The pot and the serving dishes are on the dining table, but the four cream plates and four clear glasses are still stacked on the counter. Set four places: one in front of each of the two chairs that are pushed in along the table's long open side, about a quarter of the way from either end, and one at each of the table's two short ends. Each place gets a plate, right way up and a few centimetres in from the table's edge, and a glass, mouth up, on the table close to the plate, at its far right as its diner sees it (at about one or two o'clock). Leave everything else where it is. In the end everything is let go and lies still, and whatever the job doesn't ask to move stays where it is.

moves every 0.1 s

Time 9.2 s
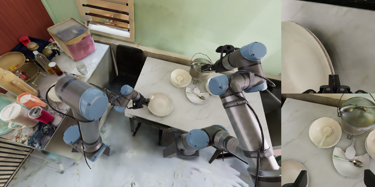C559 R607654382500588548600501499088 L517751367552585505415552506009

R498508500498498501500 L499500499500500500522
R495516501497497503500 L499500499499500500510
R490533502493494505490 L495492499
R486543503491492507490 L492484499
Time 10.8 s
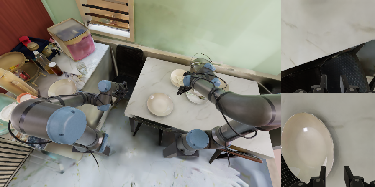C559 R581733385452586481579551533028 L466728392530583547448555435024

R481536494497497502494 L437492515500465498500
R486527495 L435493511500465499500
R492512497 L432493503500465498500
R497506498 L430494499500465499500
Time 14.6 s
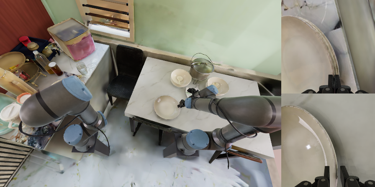C559 R586753365447585497585553505020 L352739378456584530571554455003

R500501500500500500480
R500501500500500500481 L500492500
R500500500500500500495 L500485500
L500478501
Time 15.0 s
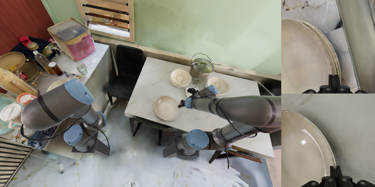C559 R586753365447585497585553505004 L352736378456585530572553455003

L500478502
R500494500 L500485502
R500487500 L499493501
R500476501
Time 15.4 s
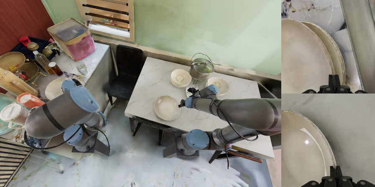C559 R586750365447585497585553505004 L352732378456584530572554455003

R500471501
R500473501
R500478501
R500488501
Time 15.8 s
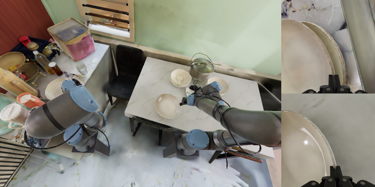C559 R586742365447585497585553505004 L352731378456584530571554455003

R500494501
hold
hold
R503492500 L503491500
R505484500 L505482500
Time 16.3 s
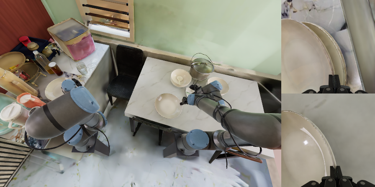C559 R587739365447585497585553505004 L352730378456584530571554455003

R511468500 L511465499
R514458500 L514455499
R529450500500502500497 L530448502500505501497
R541451499500504500497 L543450506500510501497
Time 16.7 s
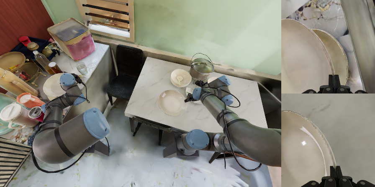C559 R594724365447585497585553504004 L360714379456584532570554453003

R559466498500508500497 L561469512500520501497
R566480497500510500497 L568487516500525501497
R572495496499512500497 L574505519500529501497
R572498497499513500497 L574507519500529501497
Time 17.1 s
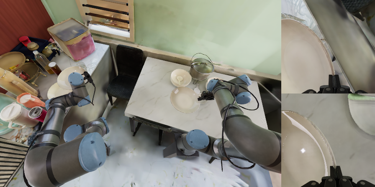C559 R618717364447585504584553493004 L384708385467583545551555434003

R573501497499513500497 L574509518499529501497
R573501497500513500497 L574509518499529501497
R573501496500512500497 L574509517499529501497
R573501496499513500497 L575508517500530501497
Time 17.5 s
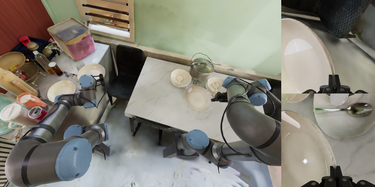C559 R644717363448585512582553479004 L411711392484583553523555420003

R573501497499513501497 L576508514500531501497
R573501497499513501497 L576508511500532501497
R573501496500512500497 L575508506500533501497
R572501496500512500497 L576508502500534501497
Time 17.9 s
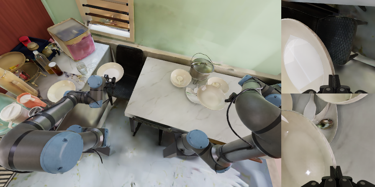C559 R671717363451585520577553466004 L438714396506583555488556418003

R572502496500513500497 L575509497500534501497
R573502497499513501497 L574509493499534502497
R573501497499513500497 L570509487499534502497
R573501496499512500497 L568509483500534502497
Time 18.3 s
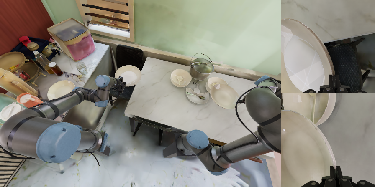C559 R698717362454585527571553453004 L465717393527584548454555430003

R572501496499513500497 L565509477500534501497
R573502496499513501497 L564509474500535501497
R573502496500513501497 L561509469499535501497
R573502496500512501497 L560510467500535501497
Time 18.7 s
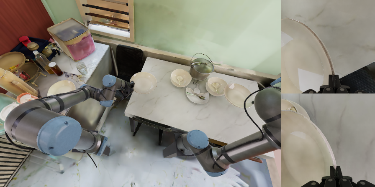C559 R724718361459585533562553442004 L488720384544584532428554457003

R572502496500513500497 L559510465500534501497
R572502496499513500497 L559511465500534502497
R572509496499513500497 L557521466499533502497
R571514496500512501497 L555531467499533502497
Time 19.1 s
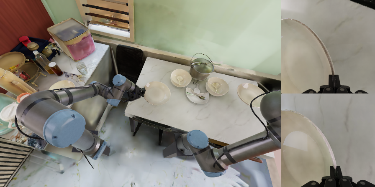C559 R751719360465585539552552433004 L509725372552585511415553491003

R559534497500510501497 L537550477499522501497
R548548497500509501497 L521560486500512500497
R526562498499505500497 L505558495
R512564498 L502548496
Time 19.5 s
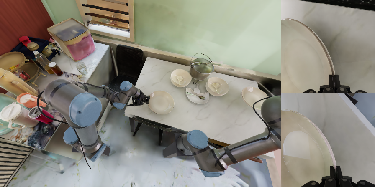C559 R766736359469585542545552428004 L517744368553585504415553505003

R500556499 L499531498
R499547500 L499524498
R500530500 L499511498
R499523500 L500507498
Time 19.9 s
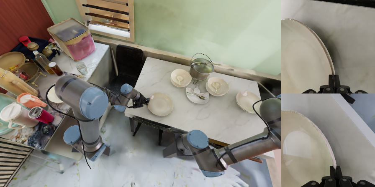C559 R766751359469585542545552428004 L517751368553585503415552505003

R500511500 L500502498
R499507500 L500501498
R500503500
hold
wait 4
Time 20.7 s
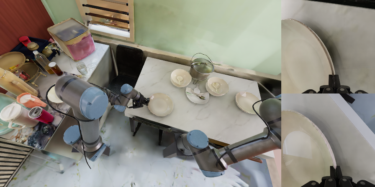C559 R766753359468585542545552428004 L517752367553585503415552505003

hold
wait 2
R500499499500500500522 L500500500500500500522
R500499499500500500522 L499500500500500500522
R500499499500500500522 L499500500500500500522
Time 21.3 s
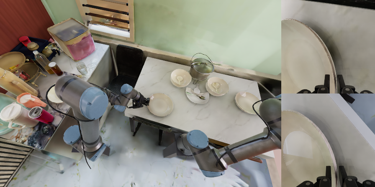C559 R766753359468585542545552428021 L517752367552585503415552505020

R500499499500500500509 L499499501500500500510
R502491496 L496492501
R505484493 L492485501
R508468487 L484471501
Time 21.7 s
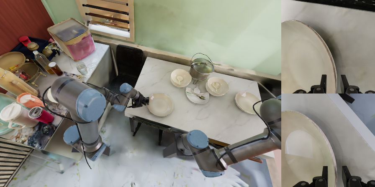C559 R767750358468585542545552428025 L515748367552585503415552505024

R510457484 L478462501
R484457489501494500500 L464459510500490500500
R458465497501488500500 L454463519500480500500
R433481506501484500500 L448477528500471499500
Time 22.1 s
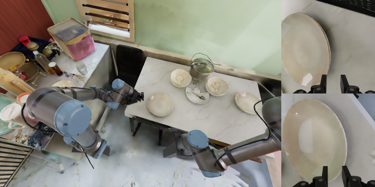C559 R759737354464585539551553432025 L502734371552585511415553491024

R430490511500485499500 L451486531500469499500
R427498514500485499500 L452495533500467499500
R428497514500485500500 L452494534500467499500
R428497514501484500500 L451495533500467499500
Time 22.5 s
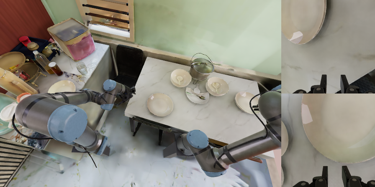C559 R733735359458585532563553444025 L484731383544584531427554458024

R428497514501485500500 L450494532500467499500
R427498514501485499500 L448494528500466499500
R427498514500485500500 L447494525500466499500
R427498514500484500500 L444494519500467499500
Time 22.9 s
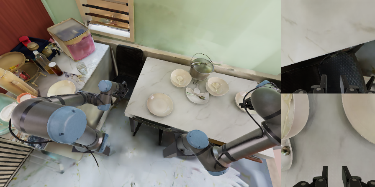C559 R707734364452585524573553457025 L466729392529584547451554432024

R428497514500484500500 L442494515500467499500
R428498513501485499500 L439494509501467499500
R427498513501485500500 L438494506501467499500
R427498513501485500500 L435494501500467499500
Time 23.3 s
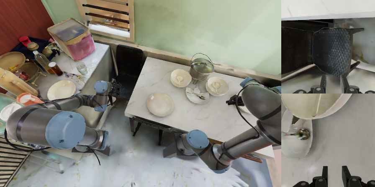C559 R680734368449584515580554473025 L444727395508583555484555418024

R427497514500484500500 L433494497500467498500
R428498514501484499500 L431494491500467499500
R428498513501484500500 L430495487500467499500
R428498513501485500500 L429494482500468499500
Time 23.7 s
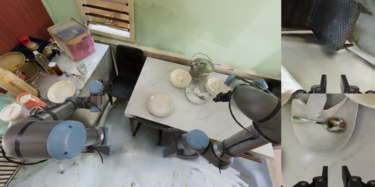C559 R654733373447584505584554490025 L419724392486583554519555419024

R427498513500485500500 L429495479500468499500
R427498513500485500500 L429495477500469499500
R427498513500485500500 L430495476500470499500
R428498513501485500500 L430495476500470499500
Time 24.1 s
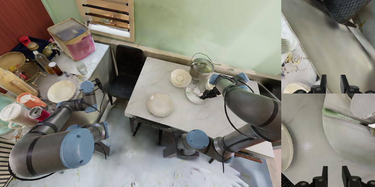C559 R627732378447584495584554506025 L393722383468583545550555433024

R428499513501485500500 L431495475500470499500
R428499513501485500500 L430498477500470499500
R427499513500485500500 L430500479500471499500
R427501512500485500500 L441512488500479499500
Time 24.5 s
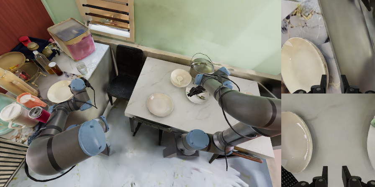C559 R601732382449585486582553522025 L368722375455584531571554455024

R428504511500485500500 L452522496500485499500
R439515505501489500500 L471526503500494500500
R451525499500492500500 L481523505
R470527495500497500500 L493513503
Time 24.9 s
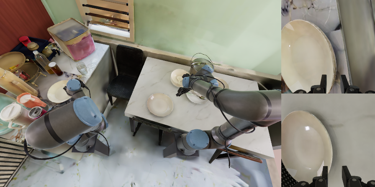C559 R580737384451585479578553534025 L358730376453584527575554462024

R481523495 L497506501
R492513496
R496506497
hold
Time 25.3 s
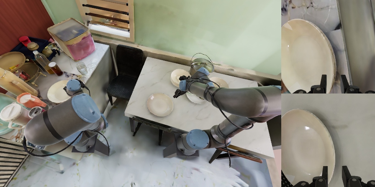C559 R576742383451585479578553534025 L357731376453584527575554462024

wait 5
R497506500 L496506501
R493511500 L493513502
R489518499 L490519504
R488520497 L489520505
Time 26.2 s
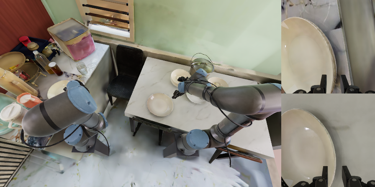C559 R574746382451585479578553534025 L355735377453584527575554462024

R489520496 L490518505500500499493
R491517497 L492515504500500499493
R493514497 L496509502500500500482
R493513497 L498504501500500500489
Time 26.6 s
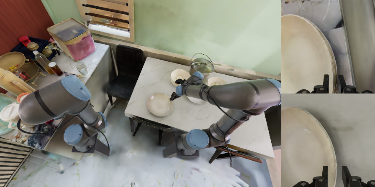C559 R570752381451585479578553534025 L352740378453584527575554462012

R496508498500500500495 L499502500500500500490
R498504499500500500495 L499502501
R500501500500500500475 L499501501
R500501500500500500480 L499501500
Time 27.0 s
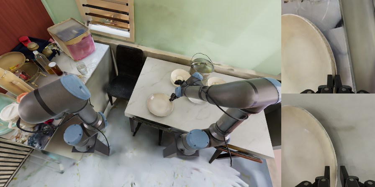C559 R570753381451585479578553534012 L352740378453584527575554462007

R500501500500500500481 L499500500500500500492
L499500500500500500492
L500500500500500500493
hold
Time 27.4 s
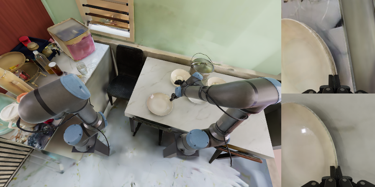C559 R570753381451585479578553534003 L352740378453584527575554462003

R500494500 L500492501
R500487500 L500485501
R500476501 L499478501
R500470502 L499478501
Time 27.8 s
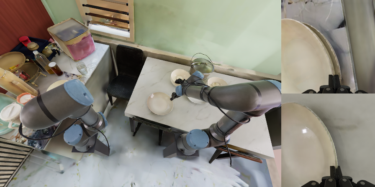C559 R570748380451585479578553534003 L352736378453585526575553462003

R500472502 L499485501
R500477501 L499493501
R500488501
R500493501
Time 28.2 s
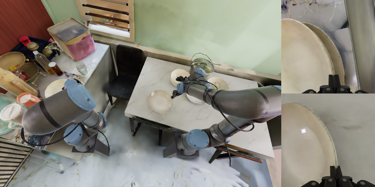C559 R570741381451585479578553534003 L352733378453584526575554462003

hold
hold
R505492499 L501490501
R510486496 L503482502
R526478492500501500497 L507464503
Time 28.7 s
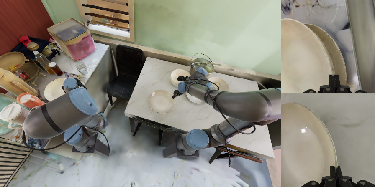C559 R572738379451585479578553534003 L353729378453584526575554462003

R538475490500502500497 L510454503
R557481492500505500497 L519440506501502501497
R567490493501507500497 L526436509500504501497
R575498495501509500497 L544448516500511501497
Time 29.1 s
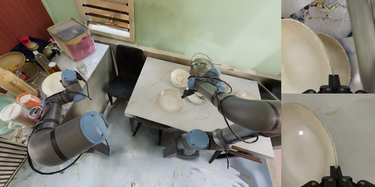C559 R593732377450585482580553529003 L360709381454584528573554459003

R575499494501509500497 L556464520500517500497
R575500495500509500497 L568488524500523500497
R575501494500509500497 L570497525500525500497
R575501494500509500497 L572506526500526501497
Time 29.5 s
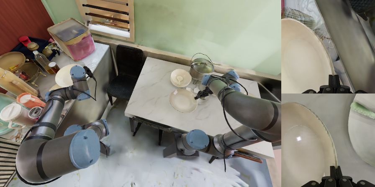C559 R620732375448585489583553519004 L384704390463584540559554440003

R575501493500509500497 L571506526500526501497
R575500489500509500497 L571506526500526501497
R574500486500510500497 L571507526499526501497
R573500481501510500497 L572507525499526501497
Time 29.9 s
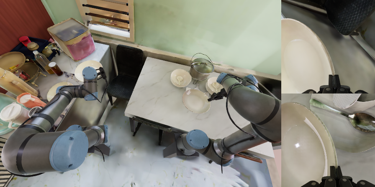C559 R647732371447585495584553509004 L410706399477584549536555424003

R572501478501511500497 L572507524499526501497
R570501471501511500497 L573506522500526500497
R568501468500511500497 L573507522500526500497
R564501461500511500497 L574507521500527501497
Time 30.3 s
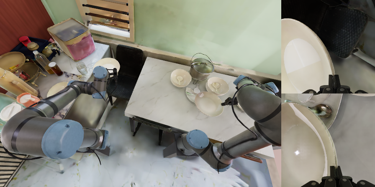C559 R673733361447585503585553498004 L436709408494584554509554417003

R561501457500511500497 L573508521500527501497
R556501450500512500497 L574507519500527501497
R553500447501512500497 L574507519499527500497
R549501443501512500497 L575507517499528501497
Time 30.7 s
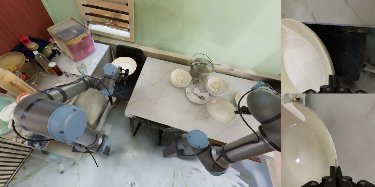C559 R693733343448585512584553486003 L463711415511584553479554418003

R547501441501511500497 L574508517499528501497
R546503440500511500497 L574508515500528501497
R546505440500511500497 L574508515500528501497
R538522451500510500497 L573514514500528501497
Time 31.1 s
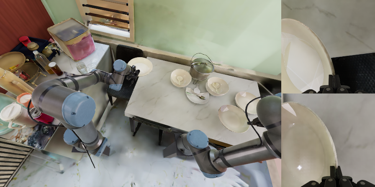C559 R710734322451585519581553474003 L489714421528585545451553431003

R530537461500508500497 L572519514499527501497
R515546480500504500497 L561536512499523500497
R506543491 L552548510499519500497
R500532500 L529563505500511500497
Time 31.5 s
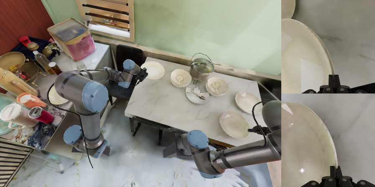C559 R716749315452585522580553470003 L511728426539585535434552446003

R500523500 L514565502500505500497
R500511500 L501559499
R499505499 L501548499
L500532499
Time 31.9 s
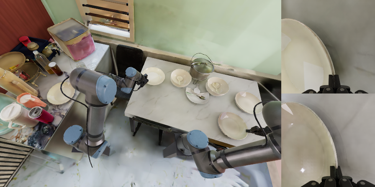C559 R716753315452585522580553470003 L512747426539585535433552448003

L500523498
L500511498
L500506499
hold
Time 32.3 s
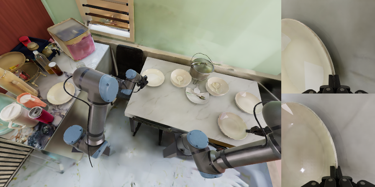C559 R716753314452585522580553470003 L512751426539585535433552448003

hold
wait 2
R500500500500500500522 L500500499500500500522
R500500500500500500522 L500500499500500500522
R501500500500500500522 L500500499500500500522
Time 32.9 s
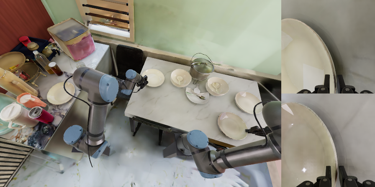C559 R716753314452585522580553470021 L512752426539585534433552448020

R501499500500500500509 L500499499500500500510
R505492498 L497492497
R509485496 L494484495
R515468494 L486468490
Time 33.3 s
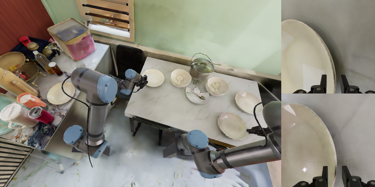C559 R718750313451585522579553470025 L511748424539585534433552448024

R517455493 L481458486
R515445494 L462457483500491500500
R510445496 L448463484500483500500
R506456498 L431477486500473500500
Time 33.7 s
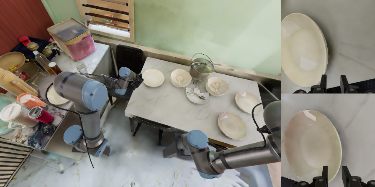C559 R722731312452585522579553470025 L496735419534585539440552439024

R505467498 L428484489501470499500
R503484499 L425492489501468499500
R502492500 L426491490501468499500
L426492488501469499500
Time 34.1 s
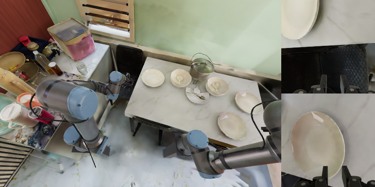C559 R723726311452585522579553470025 L470731414517585550469553421024

L426492486501469499500
L426492483501470499500
L426492481500470499500
L427493478500471499500
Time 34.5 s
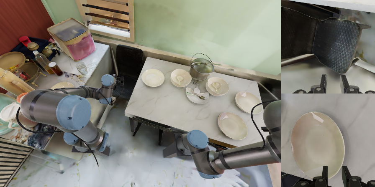C559 R723725311452585522580553470025 L443729408498584554501554416024

L428493476500472500500
L429493474501473500500
L429493472501473500500
L430494470501473499500
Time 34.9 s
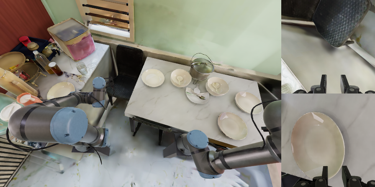C559 R723725311452585522580553470025 L417726398480584551530554422024

L431494469500474499500
L432494467500474499500
L432494466500475499500
L433494465501475500500
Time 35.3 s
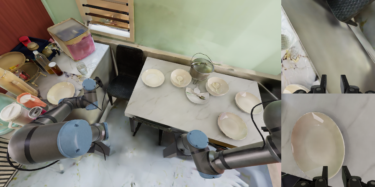C559 R723725311452585522580553470025 L392724386466584542554554436024

L432495466501475500500
L432497467500475500500
L431500468500475499500
L442511479500481499500
